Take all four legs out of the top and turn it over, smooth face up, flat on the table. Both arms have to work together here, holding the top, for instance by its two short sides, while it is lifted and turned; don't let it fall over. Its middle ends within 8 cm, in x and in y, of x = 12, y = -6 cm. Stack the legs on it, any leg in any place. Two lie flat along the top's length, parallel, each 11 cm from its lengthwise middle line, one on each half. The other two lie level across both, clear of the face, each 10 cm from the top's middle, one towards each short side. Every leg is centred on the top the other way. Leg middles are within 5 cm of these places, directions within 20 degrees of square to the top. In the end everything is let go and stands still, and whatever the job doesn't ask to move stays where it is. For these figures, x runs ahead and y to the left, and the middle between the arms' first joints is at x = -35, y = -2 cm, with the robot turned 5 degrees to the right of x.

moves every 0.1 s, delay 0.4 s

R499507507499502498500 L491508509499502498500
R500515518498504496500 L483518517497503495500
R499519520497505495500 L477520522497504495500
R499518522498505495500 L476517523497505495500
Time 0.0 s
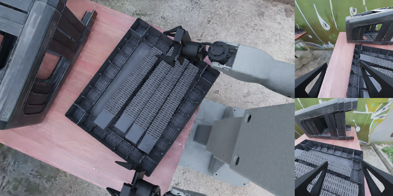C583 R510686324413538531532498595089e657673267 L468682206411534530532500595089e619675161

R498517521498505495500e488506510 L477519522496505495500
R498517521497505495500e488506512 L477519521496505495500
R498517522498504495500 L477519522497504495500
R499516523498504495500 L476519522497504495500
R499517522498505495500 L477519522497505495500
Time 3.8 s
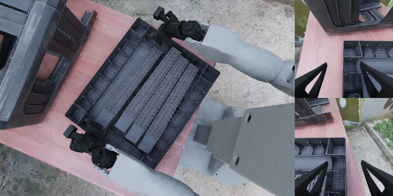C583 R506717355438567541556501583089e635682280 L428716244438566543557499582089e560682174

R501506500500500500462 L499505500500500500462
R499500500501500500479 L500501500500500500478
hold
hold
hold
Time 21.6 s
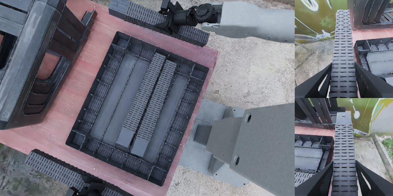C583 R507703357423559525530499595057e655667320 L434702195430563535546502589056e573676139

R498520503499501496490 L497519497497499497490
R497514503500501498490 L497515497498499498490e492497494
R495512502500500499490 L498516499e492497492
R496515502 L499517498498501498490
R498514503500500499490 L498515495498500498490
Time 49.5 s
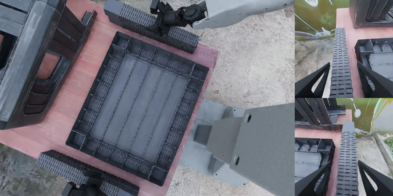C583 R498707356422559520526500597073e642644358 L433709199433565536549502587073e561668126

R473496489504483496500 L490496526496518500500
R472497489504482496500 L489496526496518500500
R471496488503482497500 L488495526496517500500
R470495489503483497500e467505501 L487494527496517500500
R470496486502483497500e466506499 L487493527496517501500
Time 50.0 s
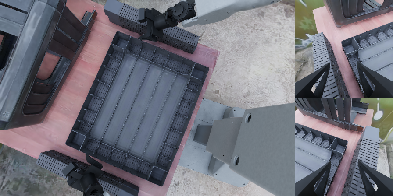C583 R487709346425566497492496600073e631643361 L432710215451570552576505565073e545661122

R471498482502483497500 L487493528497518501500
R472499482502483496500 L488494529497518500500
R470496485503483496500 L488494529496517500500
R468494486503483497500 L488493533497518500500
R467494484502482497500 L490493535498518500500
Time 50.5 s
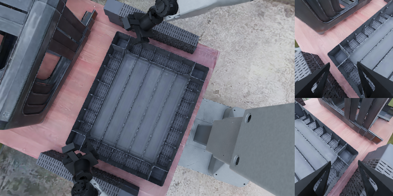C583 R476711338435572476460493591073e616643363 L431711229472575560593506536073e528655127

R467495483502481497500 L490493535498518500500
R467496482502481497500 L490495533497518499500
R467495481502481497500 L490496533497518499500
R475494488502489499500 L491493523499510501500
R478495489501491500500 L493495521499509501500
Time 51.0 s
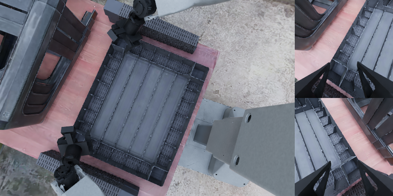C583 R466713330452579461433495574073e597643362 L429712243494580560600505504073e512650139

R485502490501489498500 L497502518498511499500
R485506493502490497500 L496508515497511499500
R488501491501494499500 L497500515499506500500
R488498492500495500500 L497497515500505500500
R492502492500493499500 L498501511499506500500
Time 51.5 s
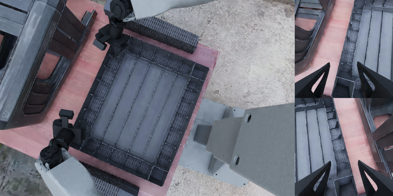C583 R457713324467582453417498555073e580641358 L426713253509583555598503480073e502646153

R491503494501494499500 L497504508498506500500
R492503493501495499500 L499503508499505500500
R492502493501495500500 L498501509500505500500
R492502494501495500500 L499501509499505500500
R493502494500495499500 L499502510499505500500
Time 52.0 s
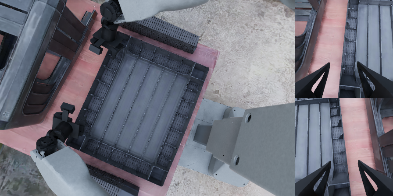C583 R453715322473583452412499547073e572641354 L426715258515584553595502470073e499644162

R495501495500497499500 L499500508500503500500
R496499497 L499499504
R498499499
hold
R500500498
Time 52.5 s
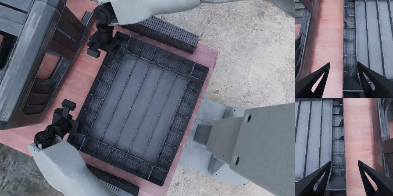C583 R450717320479584451408500540073e566640351 L426717261520584550593501462073e497643168

R500500498
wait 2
R500503498500499500460 L500505498500500500460
R500507498500499500460 L500510495500500500460
R500513499500500500460 L500515496500500500460
R500517500500500500481 L501517499500500499479
R501516500 L501516501500500499495
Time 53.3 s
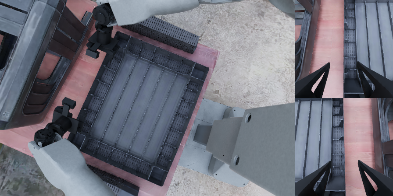C583 R450717319479584451408500539058e565640350 L426717262520584550592501461060e497643170

R501513499 L504513505
R501510499 L504510505
R501511499 L503510503
R502512500 L503511501
R503512500 L503511500
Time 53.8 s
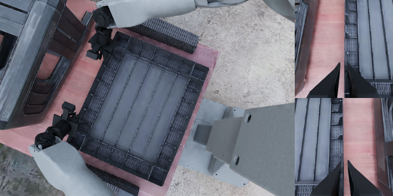C583 R449721319479584450408499538017e563642348 L424723260520584550592501462017e497644172

R502511499 L504511501
R502507499 L503508502
R502505499 L503505502
R502503500 L503502502
R502502500 L503502502
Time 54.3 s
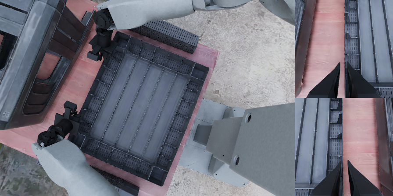C583 R448725319479584450408499538017e562642346 L424725260520584550592501462017e497644174

R502502499 L502503501
R502503500 L502502500
R502503501 L502501501
hold
hold
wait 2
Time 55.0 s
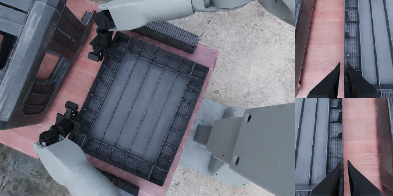C583 R449726319479584451408500538017e562643346 L425727260520584550592500462017e498645175

R500500500500500500483 L500500500500500500482
R500500500500500500483 L500500500500500500482
R499500500500501500495 L500500500500500500495
hold
hold
hold
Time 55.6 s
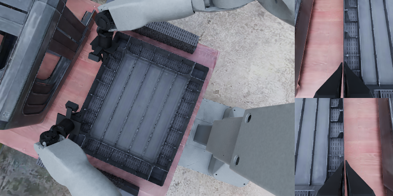C583 R449727319480584450408500538003e563643346 L425727260521584550592500462003e498645174

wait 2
R502488499501500503498 L501488499501500503498
R504476499502500506498 L503476498502500506498
R509458498504499509498 L508459499504501508498
R506467499502499506498 L506466498504501506498
R507460499503499508498 L506457497505501508498
R508449496504499511498 L506445498506500511498
R510435497505499514498 L510433496507501513498
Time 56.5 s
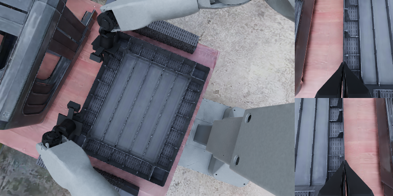C583 R452721318474585454408493539003e568642351 L427722259515585550592506462003e499645165

R510434497505499513498 L508431496507501513498
R509436498506500513498e529487519 L507432496507501514498
R510436498506499514498e528488517 L508432496507501514498
R511437497505499514498 L509434495507501513498e509491469
R512439497505499513498 L510434495507501514498e510492472
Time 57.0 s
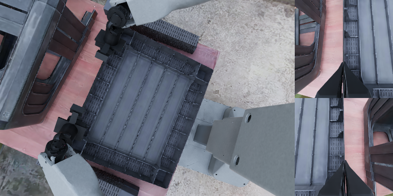C583 R456698316459582460411474537003e582636363 L432698257499583556589526463003e502642145

R511438498506500513498 L511435497508500514498
R510436498506500515498 L511433498508501515498
R509435497506500516498 L509431497508501515498
R508436497507499517498 L506432496509501517498
R507436498507499517497e515489508 L506433497509501518497
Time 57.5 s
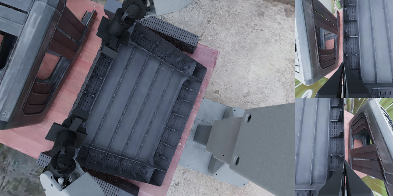C583 R460668314439572468421447532003e594629371 L435668255478573565578553467003e506637129

R505443499508500518498e514493505 L505440498509500518497
R503452498507500518497 L503447498509500519497e508497487
R502462498507500518497 L501457499509501519497e509501490
R501467500508499518497 L501464501509501519497
R499471501508499518497 L499468501509501519498
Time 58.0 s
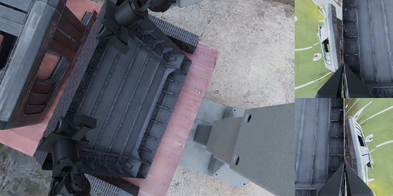C583 R462641313421556475439425525004e601622375 L438641254461557572561575474003e509632119

R497472501508500519498 L498469501510501520498
R496478501508500520498 L496476501510501520498
R495485501508500520498 L497483502509500520498
R494498502508499519498 L496496502508500518498
R494506503507500516498 L495504502507500516498
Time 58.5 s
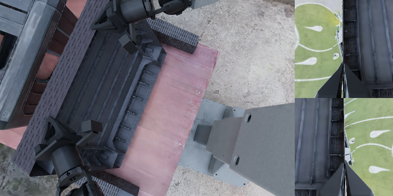C583 R462625313406529482468406513003e607622376 L438625253446528579530594487003e514632115

R495506501506500513498 L495505501506500513498
R496504501503500507498 L496501500504500508498
R497498501502500504498 L497495500502500505498
R498499501 L498495500501500503498
R499501501e501507496 L498497500
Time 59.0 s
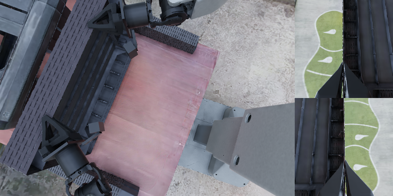C583 R460628313402504483496400502003e609625375 L436628254442505581504600498003e518636114

R499502500e501507496 L498500500
R499502499 L499502500
R499504499 L500502500
R499503498
R499500499
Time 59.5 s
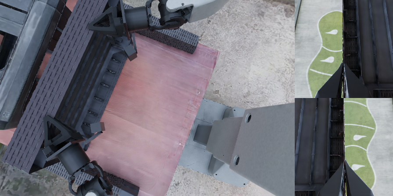C583 R460629313401500483500400501003e610628373 L436629254442501581501600499003e519638114

L499498501
L499498501
R499499499
R499500498
hold
hold
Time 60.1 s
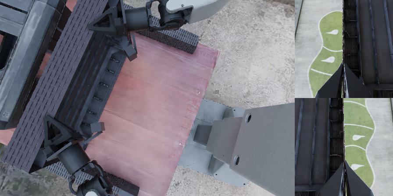C583 R460629313401499483501400501003e610629373 L436629254442500581500600500003e519638114

hold
hold
L501500500500500500540
L501500500500500500540
L500501500500500499540
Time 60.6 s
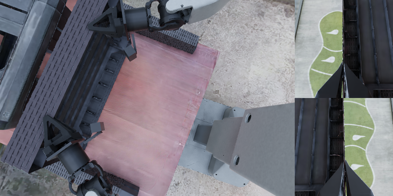C583 R460629313401499483501400500003e610629373 L435629254441499581499600500003e519638115

L499502499500500499540
L500501500500500499540
L500501500500500499530
L500500500500500500513
hold
hold
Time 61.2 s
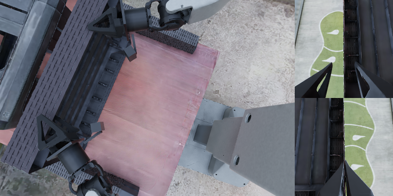C583 R460629313401499483501400500003e610629373 L435628254441499581498600500077e519638115

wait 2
L499499499497501492500
L499498498494501484500
L499491498493501483500
L497485497494501485500
L497489496494501485500
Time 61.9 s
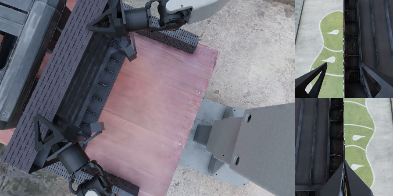C583 R460629313401499483501400500003e610629373 L436631254442504581505600498089e518637115

L498492497493501484500
L495494497493501483500
L491492497494501483500
L487494495494500483500
L489496497494500483500
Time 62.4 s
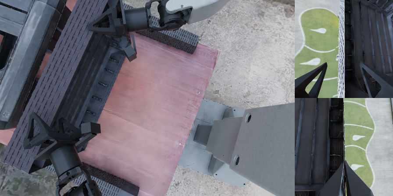C583 R460629313401499483501400500003e610629373 L437630254451533581537592484089e513633116

L490497497494500483500
L489497497495500483500e484497518
L489497498495501483500e484497520
L491499500494501483500
L493500503494500483500
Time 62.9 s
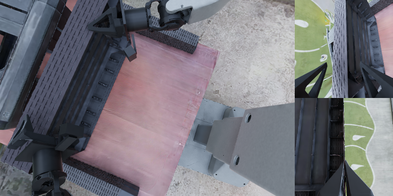C583 R460629313401499483501400500003e610629373 L434630251466555576562574474089e507629120

L495499504494500483500
L496501502494500482500
L495502499495500483500
L495501499497500490500
L496503497497499491500
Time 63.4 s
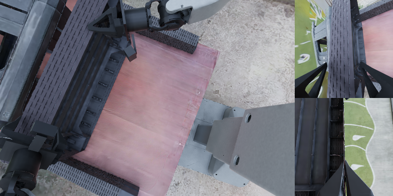C583 R460629313401499483501400500003e610629373 L431632249490573568583544465089e498626129

L499505495495500487500
L499504496495500487500
L500503499495500486500
L502503500495500483500
L502502501496500489500
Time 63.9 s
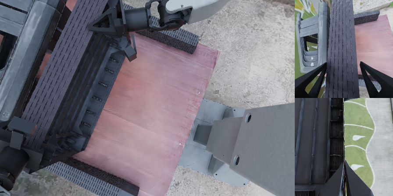C583 R460629313402499483501400500003e610629373 L429633248508578563591520463089e493623136

L500500502499500497500
L501498501
L500500500
hold
R500500501500500500540 L500500499500500500470
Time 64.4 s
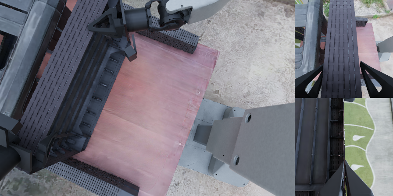C583 R460629313402499482501400500003e610629373 L430635248524578558593500462090e490621141

R500500501500500500540 L500500499500500500470
R500500500500500500540 L501500499500501499484
R500500500500500499540 L501500499500501499484
R500501500500500499540 L502500499500500499484
R500501501500500500529 L502500500
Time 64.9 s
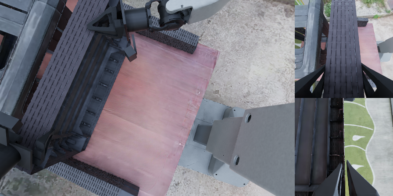C583 R460629313402499482501400500033e610629373 L429634248523578558593501462077e489621142

R500501501500500500513
hold
hold
hold
hold
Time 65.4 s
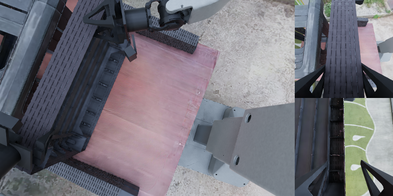C583 R460629313402499482501400500089e610629373 L429634248523578558593501462077e489621142

R500499501497500492500
R501498501493499485500
R501493502492499483500
R500485504493499485500 Le497490495
R500489503493499484500 Le497488494
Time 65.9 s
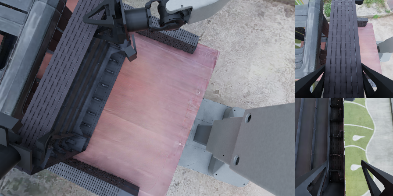C583 R460631313402505482495400502089e609628373 L429634248523578558593500462077e489620141

R500492503493499483500
R499494506493499484500 L499499499
R497494509492499484500
R496496510492499484500
R494498512492500484500 Le497489495
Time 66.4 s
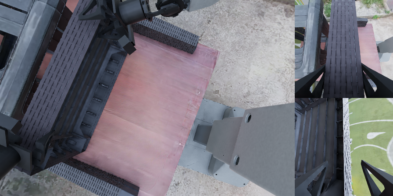C583 R460630313409534477462409515089e606623375 L429634247524578558593500462077e489618140

R494498509492500484500e481501497 Le497488494
R494498507491499483500e479502496
R494499506491499483500 L498499499
R494498506491500484500
R493498503492500484500
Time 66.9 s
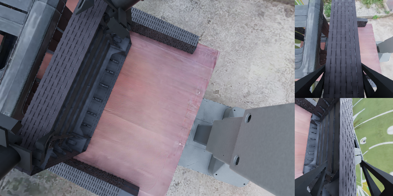C583 R460631318424557469435428525089e600620376 L429634248524578558593500462077e489617139

R494502499491500483500
R495503499491500483500 Le498491496
R498502502491500484500 Le498491496
R497499503495500491500
R498499504495500492500
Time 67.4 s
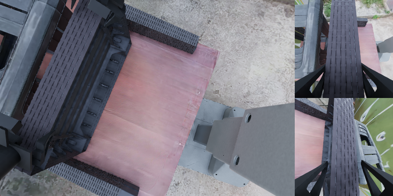C583 R459631321445573459417456534089e590619374 L429634248524578558593500462077e488615138

R502503503494500489500
R501503501494500489500
R499502501493500487500
R501502499491500484500
R498499498495500491500 Le499493498
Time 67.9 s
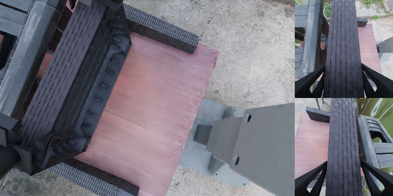C583 R460633322463578449409481537089e582618373 L429634248524578558593500462077e488613138

R497498497 Le499494498
R499498499
hold
hold
hold
